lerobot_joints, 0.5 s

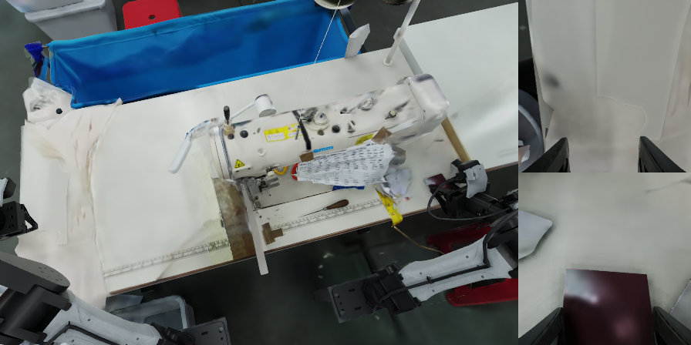R joints -76 113 57 -29 -48 -83, 200 -512 16, 73 14 -67, 17 -99 -2, 55. L joints 42 130 117 -75 3 39, 343 527 99, 7 0 -100, 5 -100 1, 46. Camera 63 38 811, 36 -10 -93, -26 -97 0
{"right_j1.pos": -75.6, "right_j2.pos": 113.0, "right_j3.pos": 56.5, "right_j4.pos": -29.4, "right_j5.pos": -47.5, "right_j6.pos": -82.9, "right_grip.pos": 56, "left_j1.pos": 42.1, "left_j2.pos": 130.0, "left_j3.pos": 117.3, "left_j4.pos": -74.7, "left_j5.pos": 2.7, "left_j6.pos": 38.9, "left_grip.pos": 46}

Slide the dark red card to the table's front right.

{"right_j1.pos": -75.5, "right_j2.pos": 113.0, "right_j3.pos": 56.5, "right_j4.pos": -29.4, "right_j5.pos": -47.5, "right_j6.pos": -82.9, "right_grip.pos": 53, "left_j1.pos": 41.7, "left_j2.pos": 128.7, "left_j3.pos": 116.0, "left_j4.pos": -74.0, "left_j5.pos": 2.7, "left_j6.pos": 39.2, "left_grip.pos": 47}
